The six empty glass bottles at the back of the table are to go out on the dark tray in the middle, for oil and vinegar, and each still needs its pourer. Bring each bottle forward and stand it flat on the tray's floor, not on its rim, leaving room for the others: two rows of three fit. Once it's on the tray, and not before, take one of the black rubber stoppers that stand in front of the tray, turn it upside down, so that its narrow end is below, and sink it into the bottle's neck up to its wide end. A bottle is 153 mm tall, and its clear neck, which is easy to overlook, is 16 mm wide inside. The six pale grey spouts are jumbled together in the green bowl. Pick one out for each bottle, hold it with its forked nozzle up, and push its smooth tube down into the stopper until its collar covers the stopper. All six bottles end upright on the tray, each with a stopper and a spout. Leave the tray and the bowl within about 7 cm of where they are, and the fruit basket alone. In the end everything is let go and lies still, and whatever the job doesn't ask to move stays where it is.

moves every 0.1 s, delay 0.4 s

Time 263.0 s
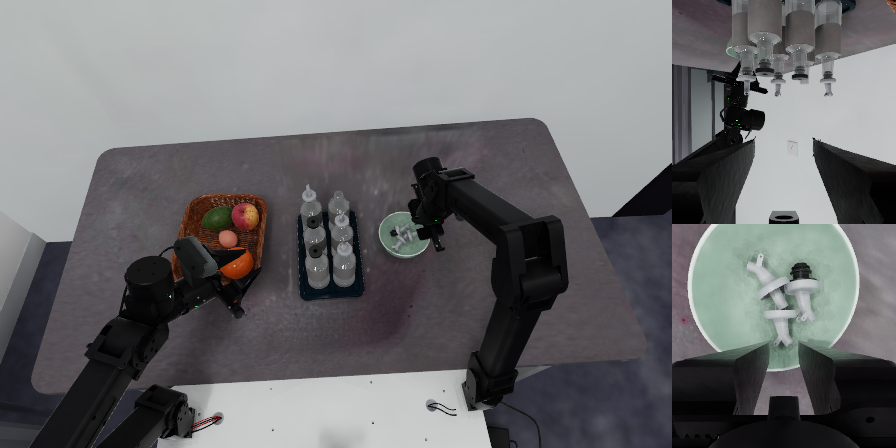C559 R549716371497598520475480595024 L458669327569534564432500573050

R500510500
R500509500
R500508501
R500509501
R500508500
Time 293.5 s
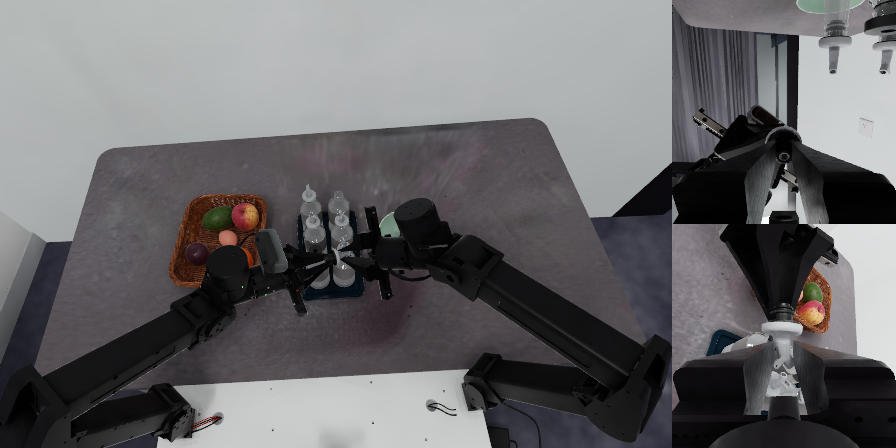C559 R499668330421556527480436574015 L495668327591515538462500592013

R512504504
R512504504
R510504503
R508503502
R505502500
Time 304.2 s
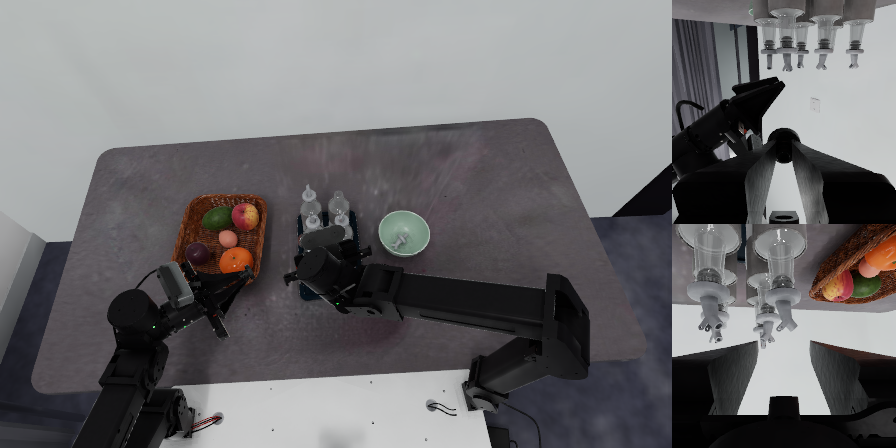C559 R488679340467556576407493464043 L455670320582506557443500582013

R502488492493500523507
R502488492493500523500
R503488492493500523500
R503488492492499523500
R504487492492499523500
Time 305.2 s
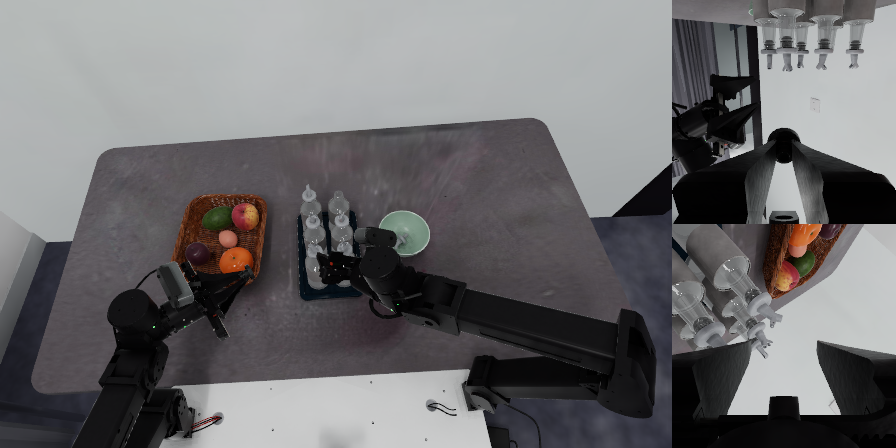C559 R494675332435546561430433476055 L455670320582506557443500582013

R503487494496498517500 L531496502502505499490
R503487494496498515500 L530493504503503498490
R503487494497497515500 L534492504503503498490
R504488493497497515500 L537492503503503498490
R502489495498498512500 L524492503503501498490
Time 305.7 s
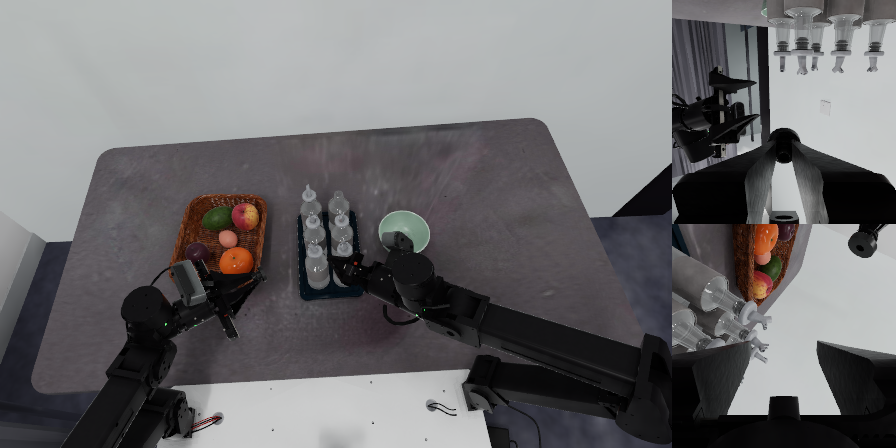C559 R497673328423533554452414484055 L462671320585506552448500586013

R502488495499498512500 L522493504502500497490
R503489495498497512500 L525493504502500497490
R504488495498497512500 L526494504502500497490
R503488495499497511500 L521493504502499497490
R502489496500498509500 L514494503
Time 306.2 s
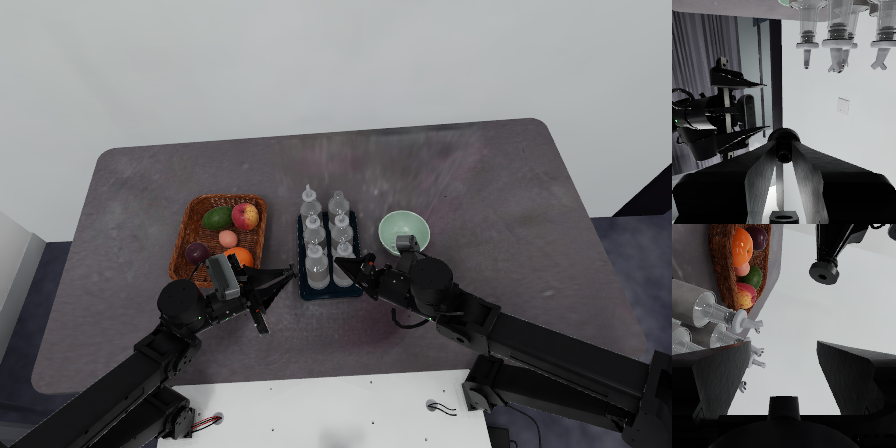C559 R499671326417524550468406490055 L477670321588503547453499588013

R502489495500498509500 L511495504
R503488494500497510500 L510496504
R503488495500497510500 L510497504
R503488495500497509500 L509496504
R503489495500497509500 L508497504
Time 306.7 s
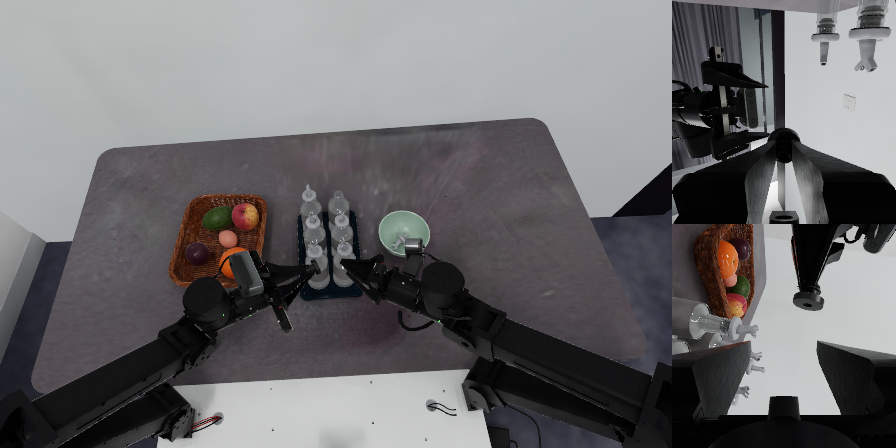C559 R501670324413516547479402495055 L487668322589501546454499589013

R503489495500497508500 L507497503
R500488495500496510500 L505497502
R498487495500495512500 L503497501
R498488496500496509500 L501498501
R499488497502497506500
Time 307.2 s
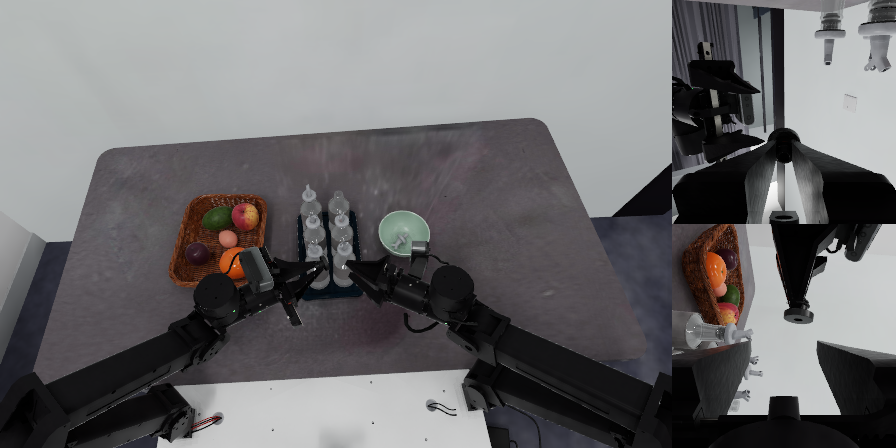C559 R503669322410509543489401499055 L491668324589500546454499589013

R500490498502499504500
R500491498503499503500
R500492498502499503500
R500492498503499502500
R500494499
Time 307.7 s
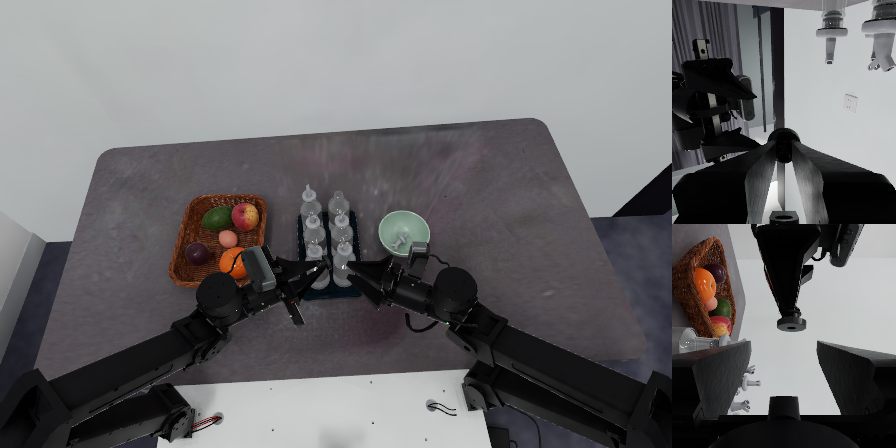C559 R503668321408503539498400502055 L491668324589500546454499589013

R500496499
R500497499
R500498500
hold
hold
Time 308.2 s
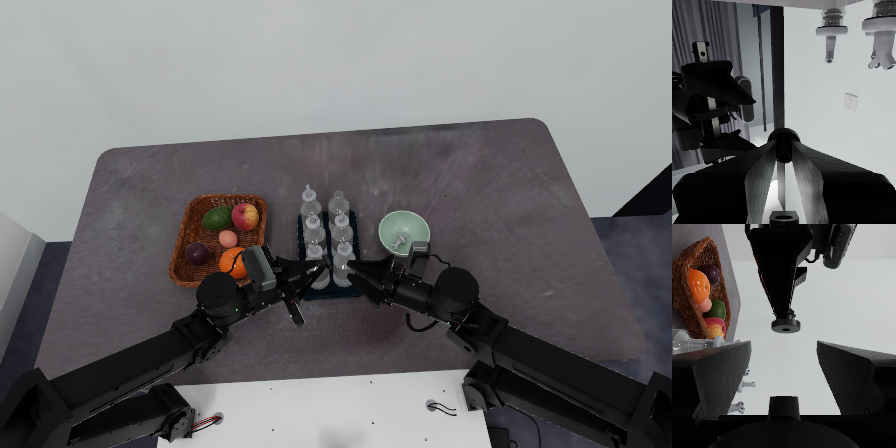C559 R503666321408500539500400501055 L491667324589500546454499589013

hold
R491499504
R484498508
R483496509
R486495508
R491497505
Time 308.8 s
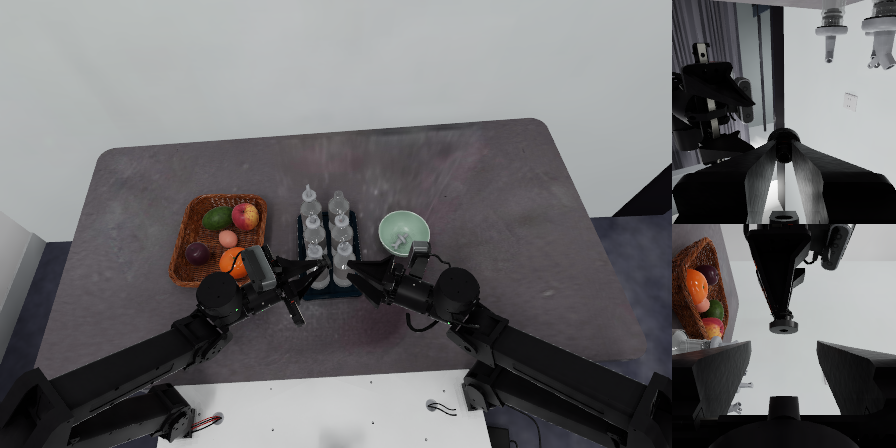C559 R502666321408500538500400500055 L491667324589500547453499589013

R493498504
R493498504
R493498504
R493499504
R493499504
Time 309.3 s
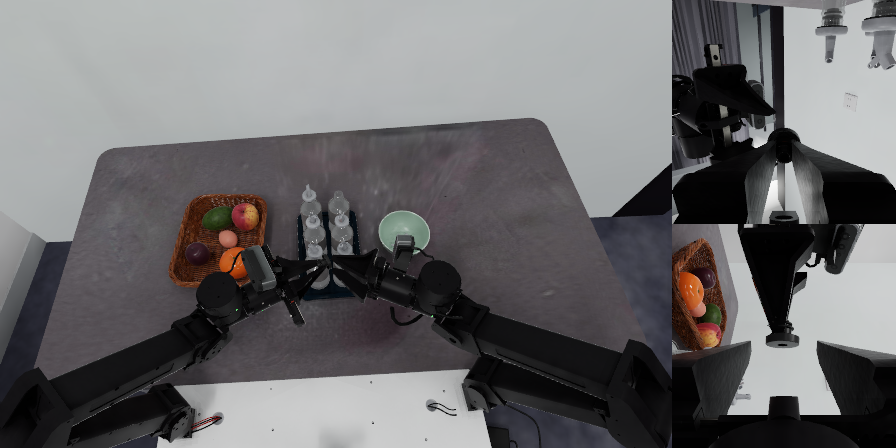C559 R495666323407500538500400500055 L491667324589500547453499589013

R493499504
R496498503
R499499502
R500500501500501501460
R500500501500501501460
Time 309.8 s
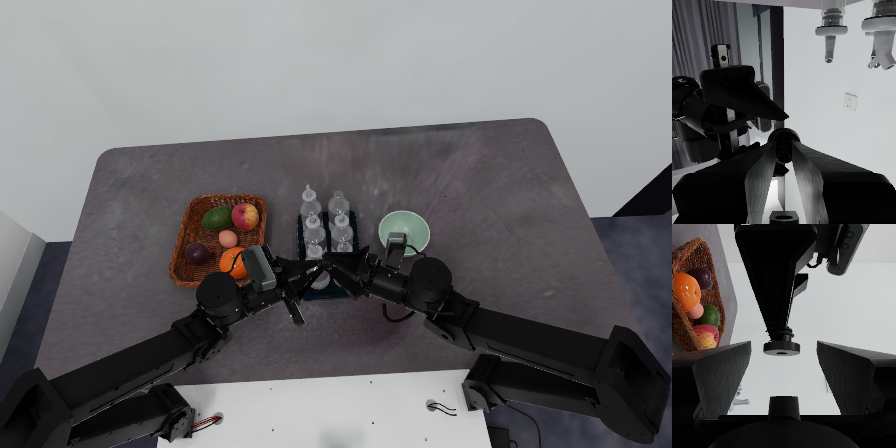C559 R492666325407500538500400500055 L491667324589500547453499588013

R500500500499501500460
R500500500499500500472
R500501500499500500473 L500502500
R500500500499500500473
hold
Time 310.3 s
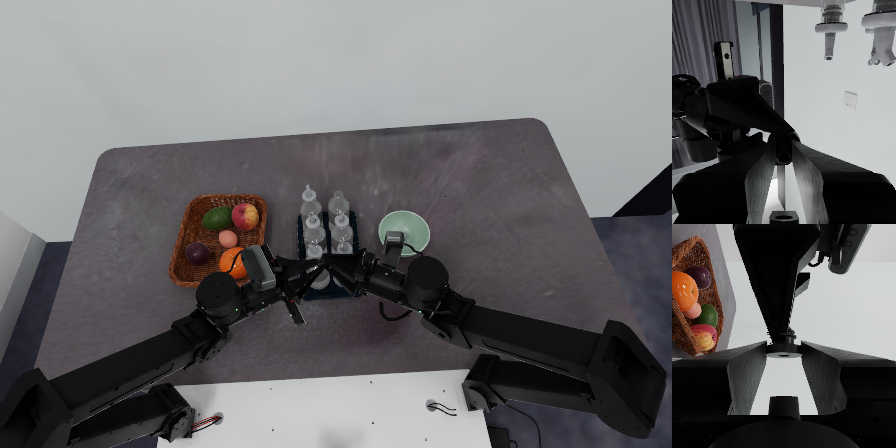C559 R491666325408500538500400499028 L491667324588499547453499588013

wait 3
L500501500500500500514
L500501500500500500513
L485501496499498501510
L471500491499496501500
L476499492499496500500
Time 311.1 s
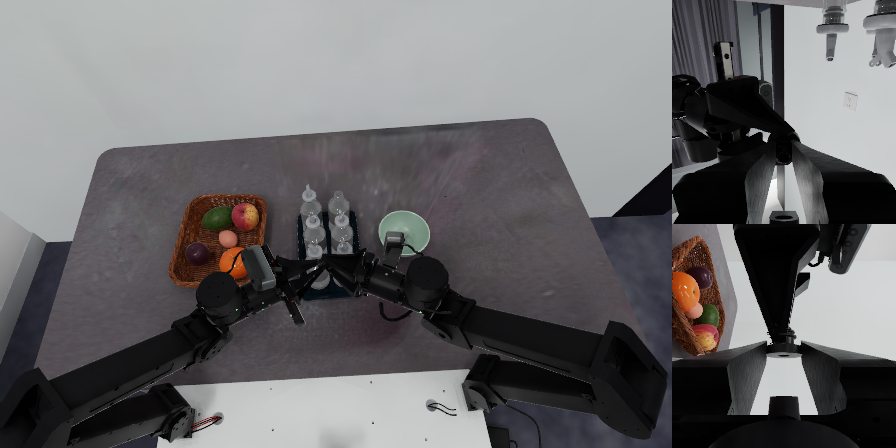C559 R491666325408500539500400500028 L491667324589499546454500589014

R501501504503500496490 L476502497498495502525
R501502508506501493490 L469502503496491503525
R501502509508501491490 L467502504496490503514
R502502511509500489490 L466505506495490503500
R502502513511500487490 L464505508495488503500
